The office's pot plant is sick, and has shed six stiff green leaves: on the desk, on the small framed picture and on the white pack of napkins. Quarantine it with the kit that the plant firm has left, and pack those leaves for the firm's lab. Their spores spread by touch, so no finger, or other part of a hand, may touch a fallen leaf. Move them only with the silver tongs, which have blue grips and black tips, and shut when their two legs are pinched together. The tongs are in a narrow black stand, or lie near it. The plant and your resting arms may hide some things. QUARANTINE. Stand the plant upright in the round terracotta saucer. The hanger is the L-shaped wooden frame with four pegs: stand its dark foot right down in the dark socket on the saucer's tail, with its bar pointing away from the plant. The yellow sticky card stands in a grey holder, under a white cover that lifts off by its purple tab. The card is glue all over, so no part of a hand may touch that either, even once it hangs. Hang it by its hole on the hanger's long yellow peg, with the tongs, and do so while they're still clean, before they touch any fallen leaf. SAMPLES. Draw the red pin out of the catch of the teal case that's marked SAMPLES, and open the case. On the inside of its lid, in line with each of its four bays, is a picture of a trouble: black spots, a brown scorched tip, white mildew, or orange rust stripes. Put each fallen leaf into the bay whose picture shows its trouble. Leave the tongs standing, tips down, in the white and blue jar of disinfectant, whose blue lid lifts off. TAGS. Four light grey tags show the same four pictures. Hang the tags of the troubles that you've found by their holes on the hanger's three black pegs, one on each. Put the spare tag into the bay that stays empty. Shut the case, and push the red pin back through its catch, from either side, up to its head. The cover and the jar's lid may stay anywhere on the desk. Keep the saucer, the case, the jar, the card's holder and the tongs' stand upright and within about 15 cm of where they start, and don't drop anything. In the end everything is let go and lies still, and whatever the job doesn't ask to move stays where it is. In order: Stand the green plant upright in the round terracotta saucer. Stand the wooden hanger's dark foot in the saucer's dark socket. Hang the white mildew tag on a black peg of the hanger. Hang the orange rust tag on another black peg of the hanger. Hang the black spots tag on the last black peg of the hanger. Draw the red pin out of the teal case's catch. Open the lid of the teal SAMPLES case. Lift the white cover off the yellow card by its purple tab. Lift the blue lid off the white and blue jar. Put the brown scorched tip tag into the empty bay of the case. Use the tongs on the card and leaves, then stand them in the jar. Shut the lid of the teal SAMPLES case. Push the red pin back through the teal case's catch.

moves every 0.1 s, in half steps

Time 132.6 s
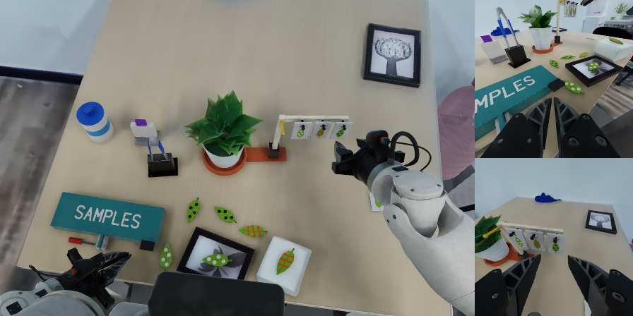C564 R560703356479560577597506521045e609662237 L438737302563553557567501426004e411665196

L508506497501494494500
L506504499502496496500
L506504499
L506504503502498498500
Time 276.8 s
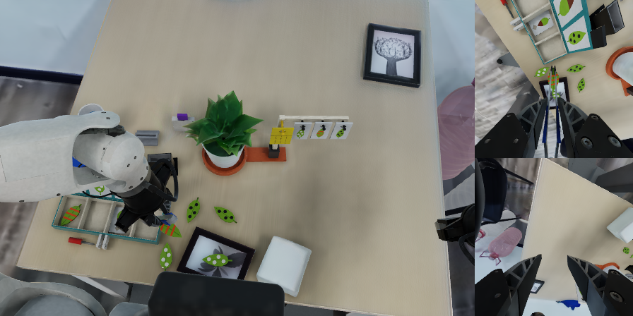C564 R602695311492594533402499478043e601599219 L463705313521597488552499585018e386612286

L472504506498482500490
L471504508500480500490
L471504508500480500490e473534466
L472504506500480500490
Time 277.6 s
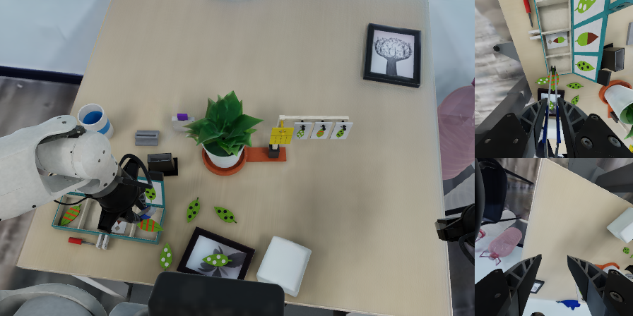C564 R602695311492594533402499478043e601599219 L451707316523597494526500597018e377624273

L472506506500480498490
L475506508500480498490
L473504508500480500490
L473504508500480500490
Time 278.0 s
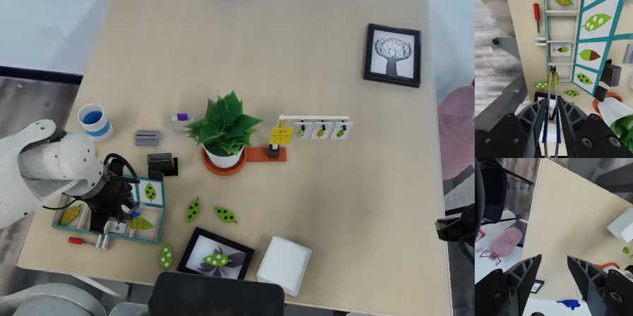C564 R602695311492594533402499478043e601599219 L446708317524597496514500599018e374632267

L473504508500480498490
L485504507500488498490
L485502509500486498490
L477504508500482500490
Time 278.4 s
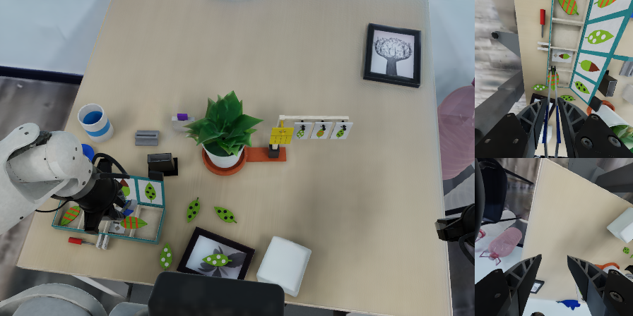C564 R602695311492594533402499478043e601599219 L441709319525597499502501600018e374640260

L473504508502480500490
L472506506500480498490e499512470
L484504505500488498490e497490484
L478508502498488502490
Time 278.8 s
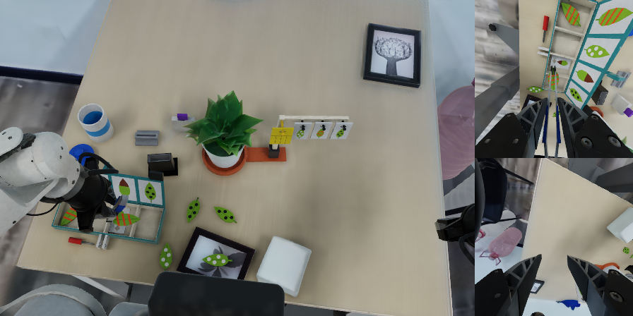C564 R602695311492594533402499478043e601599219 L437709320526597502491500600018e374644255

L474508504500482500490
L470506506500480498490
L470506506500480498490e498494476
L480504506500486500490e497480488
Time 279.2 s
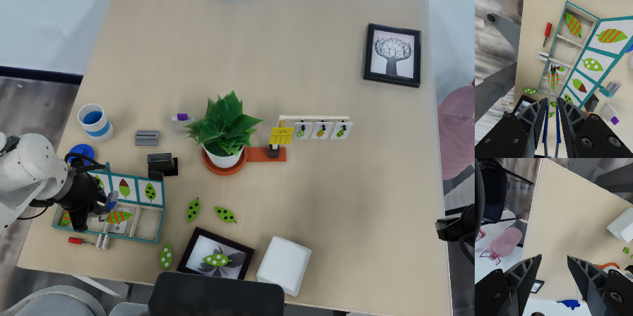C564 R602695311492594533402499478043e601599219 L432710322526596506478500598018e374646250

L478508500498488502490
L474508502500484500490
L470508506500480500490
L471508508500480500490e498488482
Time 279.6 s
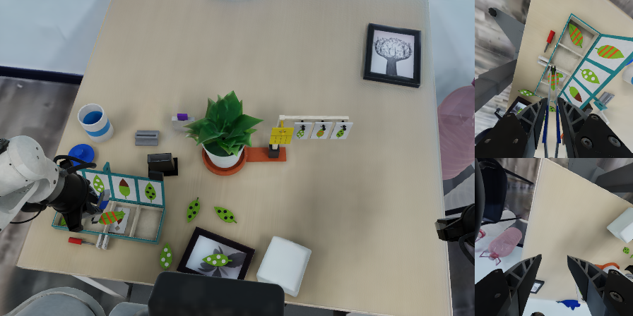C564 R602695311492594533402499478043e601599219 L427711323526596509467500594018e374646247

L478504506500486500490e497480488
L478508500498486500490
L474508504500484498490
L470506506502480498490
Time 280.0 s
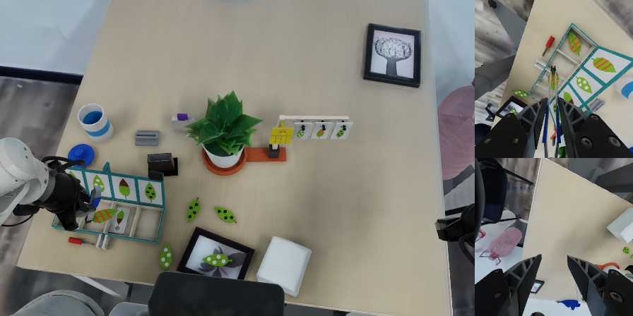C564 R602695311492594533402499478043e601599219 L422712324526596512457500590018e374644244

L470506506502480498490
L480504506500488498490e499484490
L478504506500486500490e497478492
L472508502500484500490
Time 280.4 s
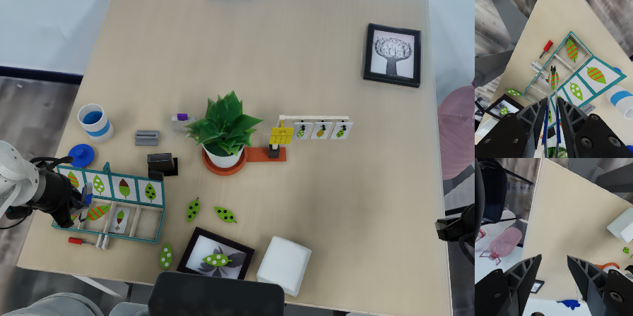C564 R602695311492594533402499478043e601599219 L418713325525595516447499585018e374643241

L470508503500482498490
L468506507502480498490
L478504506502486498490
L480504504500488498490e501490492
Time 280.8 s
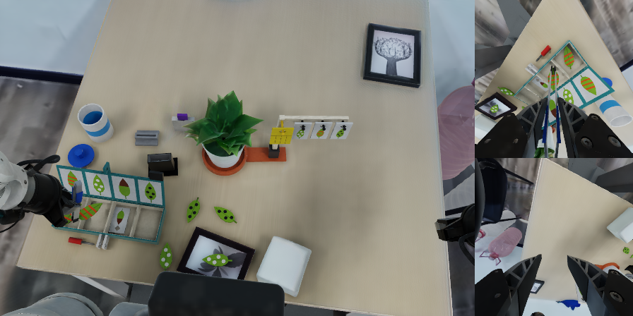C564 R602695311492594533402499478043e601599219 L413714326525595520438500579018e375644238

L474506506500484498490e499488492
L470508505500484500490
L474506502500484498490
L476506504502486498490
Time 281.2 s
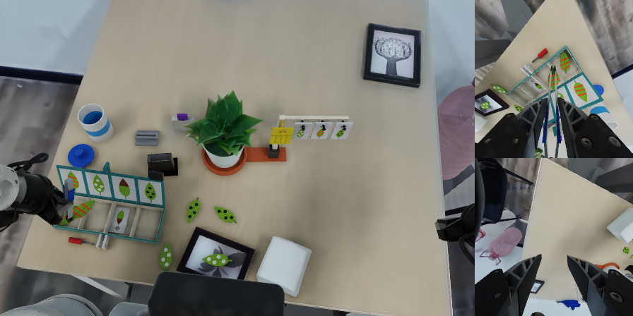C564 R602695311492594533402499478043e601599219 L408715327524594523430500572018e375643236

L484504503502490498490
L488502501500492498490
L486504503500490498490e500486498
L482504503500490498490e498484496
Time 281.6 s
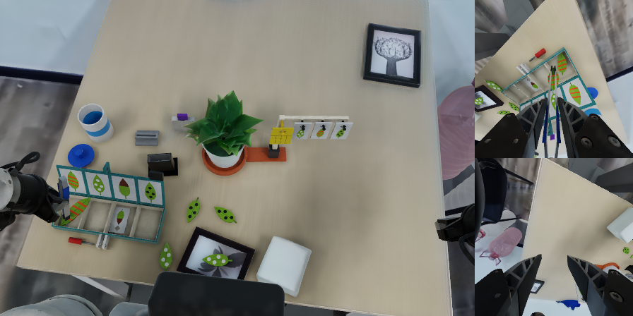C564 R602695311492594533402499478043e601599219 L405715328524594526425501567018e375643235

L482506500500492500490
L484504501500492500490
L488504501500492500490
L488504503500492500490
